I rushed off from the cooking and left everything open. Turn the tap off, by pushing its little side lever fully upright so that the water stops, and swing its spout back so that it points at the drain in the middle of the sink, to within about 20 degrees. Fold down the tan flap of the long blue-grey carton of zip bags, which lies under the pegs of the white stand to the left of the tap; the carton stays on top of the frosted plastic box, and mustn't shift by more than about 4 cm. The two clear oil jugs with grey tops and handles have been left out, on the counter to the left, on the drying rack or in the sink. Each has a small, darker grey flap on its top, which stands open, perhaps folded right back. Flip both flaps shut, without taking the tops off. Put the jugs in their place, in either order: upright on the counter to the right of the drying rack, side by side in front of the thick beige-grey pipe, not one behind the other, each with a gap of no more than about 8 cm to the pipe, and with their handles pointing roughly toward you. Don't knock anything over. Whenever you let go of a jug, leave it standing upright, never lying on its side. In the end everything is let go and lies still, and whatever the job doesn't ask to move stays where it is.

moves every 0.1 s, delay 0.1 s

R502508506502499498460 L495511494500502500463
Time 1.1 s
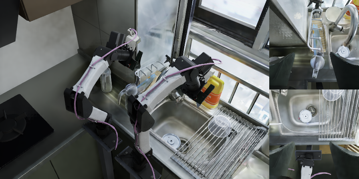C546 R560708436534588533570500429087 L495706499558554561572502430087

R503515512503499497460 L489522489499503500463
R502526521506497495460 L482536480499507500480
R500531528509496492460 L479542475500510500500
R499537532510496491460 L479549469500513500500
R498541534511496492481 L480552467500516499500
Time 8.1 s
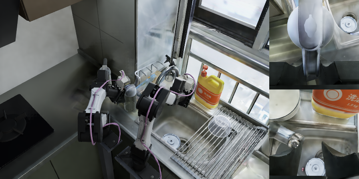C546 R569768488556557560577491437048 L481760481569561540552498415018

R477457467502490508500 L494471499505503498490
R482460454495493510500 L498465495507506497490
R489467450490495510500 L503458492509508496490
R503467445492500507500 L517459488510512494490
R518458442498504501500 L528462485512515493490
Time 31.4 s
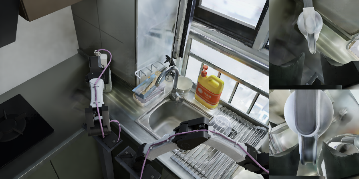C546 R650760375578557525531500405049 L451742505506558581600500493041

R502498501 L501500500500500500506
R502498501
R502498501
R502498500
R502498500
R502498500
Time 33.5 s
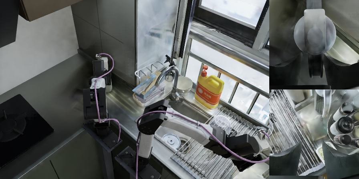C546 R612737378578559522525502403050 L450758517500557582600500500049

R472479523498499498500 L502506496
R483485518498499497500 L501504497
R490489514498499497500 L500504497
R495491512498498497500 L500503498
R496491512499498497500 L500502499
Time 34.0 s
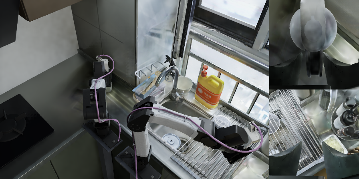C546 R605733382578560520523502403050 L450760516500559581600500500049

R496491512499497497500
R496491512499497497500
R497491510499497497500
R498493506499498498500
R499497503
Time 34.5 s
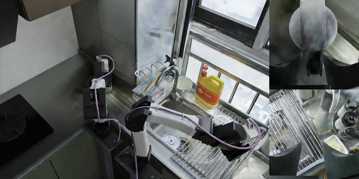C546 R604731385578559521525501403050 L450760516500559581600500500049

hold
hold
hold
L501500500500500500460
L501500500500500500460
L500500500500500500468
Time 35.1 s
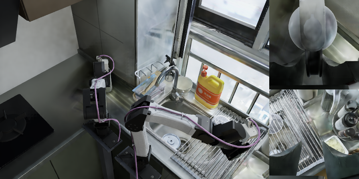C546 R604731385579558521526501403050 L450760516501559581600500500025

L499500500500499500483
L499500500500499500483
L499500500500499500483
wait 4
L500491494500502500490
L501482488500504500490
L506467476501511500490
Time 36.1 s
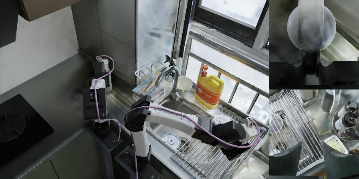C546 R604731385578558521526500403050 L451760514501561580600499499018

L510452472504517500490
L522449468508529500490
L534447469513539499490
L543448470517547498490
L547447471520551498490
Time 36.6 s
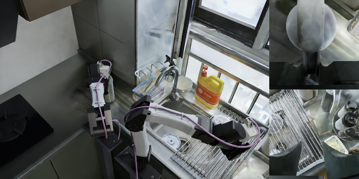C546 R604731385578558521526500403050 L456757493520572567597493479018

L549449473522550498490
L548451474523549497490
L549455474523546496490
L550459473522545495490
L549463475521540495490
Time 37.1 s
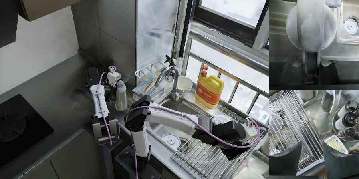C546 R604731385578558521526500403050 L471752475555569548573489432018

L547466474517535493490
L543470476513527492490
L538474479509520492490
L533479480505513492490
L530486479500509493490
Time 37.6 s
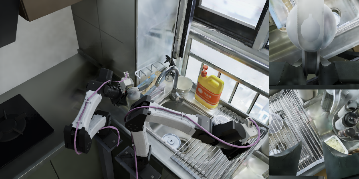C546 R604731385578558521526500403050 L487746464574562528534501406018

L529490481499506495490
L529490483499504495490
L535489483499502495490
L541488483499500495490
L554489479499499496490
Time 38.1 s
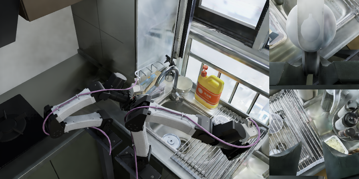C546 R604731385578558521526500403050 L500747454579561512514501401018

L563490477499497496490
L571490478500495495490
L574486479500493494490
L578477479501492492490
L585465477501493488490
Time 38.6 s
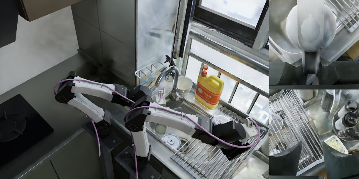C546 R604731385578558521526500403050 L524755441573568506508501400018

L592457475500494485490
L593458474499495485490
L589461474499495486490
L585463473499496487490
L575465476499497486490
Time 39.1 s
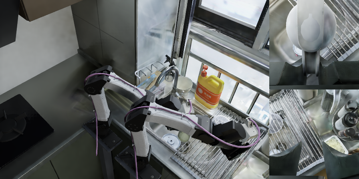C546 R604731385578558521526500403050 L555756431573567510511503401018

L566470479499497487490
L548478486499497487490
L535486491499498488490
L522494494499499491490
L515499495499499493490
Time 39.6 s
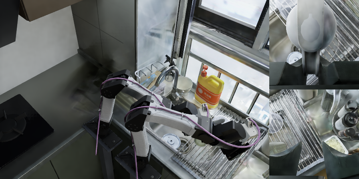C546 R604731385578558521526500403050 L573757425577563511513501401018

L511499497500499495490
L507498497500499496490
L506498496500500497490
L506498496
L506498496
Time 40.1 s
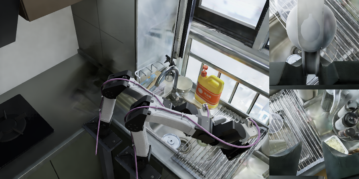C546 R604731385578558521526500403050 L575757425579560512514501401018

L506498496
L505498496
L502498497
L502498497
L502498498
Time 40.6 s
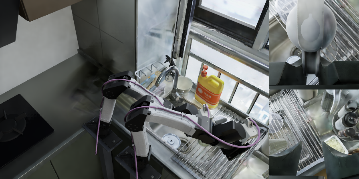C546 R604731385578558521526500403050 L576757425580559512514501401018

L502498498
L502498498
L502498498
L502498498
L501498498
L501498499
L502498499
L501498499
L501498499
L501498499
L501498499
L501498499
L501498499
L501498499
L501498499
L501498499500500499534
L501498499500500499534
L500499500500500500526
L497503505
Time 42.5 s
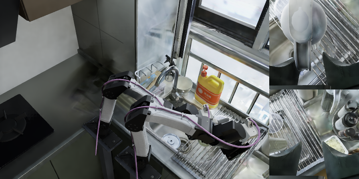C546 R604731385578558521526500403050 L577756423582557511513500401050

L497503506
L497503506
L497503505
L497503504
L497503503
L488493501
L479484499
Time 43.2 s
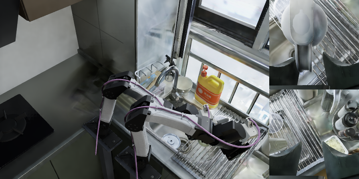C546 R604731385578558521526500403050 L576756423581558511513501401050

R492497508 L463468496499500500500
R484493517500499499500 L452453494497499498500
R471487531500498497500 L440456494492500498500
R462484538501498497500 L434468498487500500500
R455484544501498498500 L450476522486505492500
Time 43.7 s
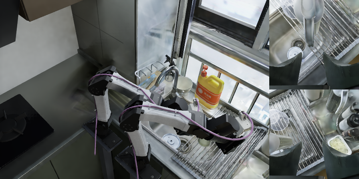C546 R598727393579556525531499405050 L559744423579561508512498401050

R454486545502499498500 L471475540485511481500
R453496545502503500500 L488476551488513476500
R453505544501506501500 L493479545492517477500
R461524534500513503500 L497487529495519482500
R470539523500519504500 L497491520495519485500
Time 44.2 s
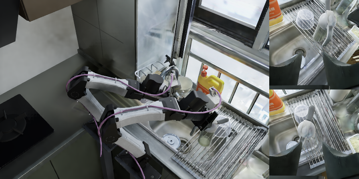C546 R576721418578552535541499409050 L551731444594535497505478403050

R485549507499525505500 L497493510496517487500
R495549497499527505500 L497496507496515490500
R502540489499525503500 L496505499497512496500
R504533489499521502500 L496509495498508500500
R505520490499515501500 L496508492499506501500
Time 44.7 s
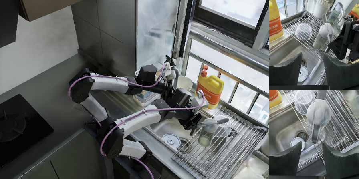C546 R567738425579558520525500403050 L552726452597518484489474404050

R504512491499511500500 L497507496499503501500
R504506493500508499500 L497507497
R503506494499505500500 L497507498
R502505495499504500500 L498506499
R502505496499504500500 L499503500
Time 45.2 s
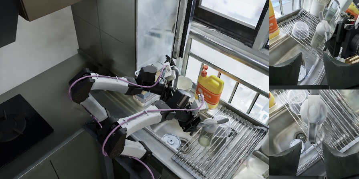C546 R568741424580558514517500401050 L551727450596519480485473405050

R502505496499503500500
R501504498
R501502499
hold
hold
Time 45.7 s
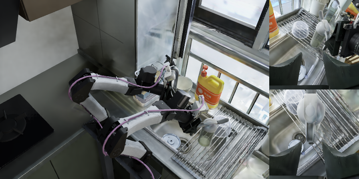C546 R569742423581558511514499401050 L551728450596519480485473405050

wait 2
R507509503500502500500
R514518506500504500500
R517530506499505501500
R518535504499505502500
R515531501499503502500
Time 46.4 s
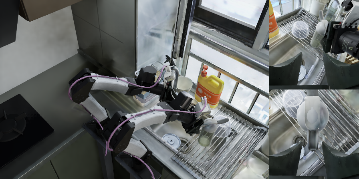C546 R574748426582557509511500401050 L551728450596519480485473405050

R513527498499502502500
R507515496
R503508497
R501502498
R501501498
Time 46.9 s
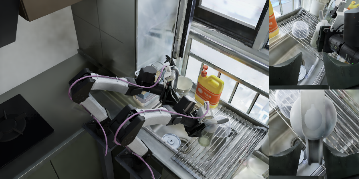C546 R578756426582558506508499400050 L551728450596519480485473405050

R501501498
R501501498
hold
hold
hold
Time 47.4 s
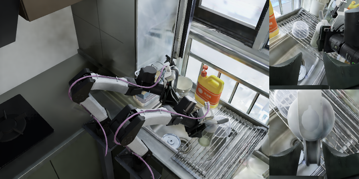C546 R578756426581558506508499400050 L551728450596519480485473405050

hold
hold
R500500500500500500460 L500500501500500500460
R500500500500500500460 L500500500500500500460
R500500500500500500467 L500500500500500500467
